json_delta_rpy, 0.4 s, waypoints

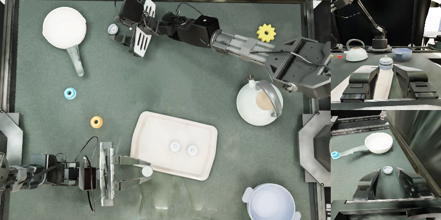R 331 133 20, 21 85 -48, 97 -23 1, 45. L -55 40 96, 1 -100 8, -100 -1 0, 24. Camera 7 17 856, 11 -3 -99, 0 -100 3

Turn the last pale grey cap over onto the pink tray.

{"right": {"position": {"x": -0.8, "y": 1.9, "z": -7.7}, "rotation": {"roll": 0.1, "pitch": 0.0, "yaw": 0.7}, "grip": 0.91}, "left": {"position": {"x": 0.6, "y": 0.0, "z": -0.8}, "rotation": {"roll": 0.0, "pitch": -0.1, "yaw": 0.3}, "grip": 0.30}}
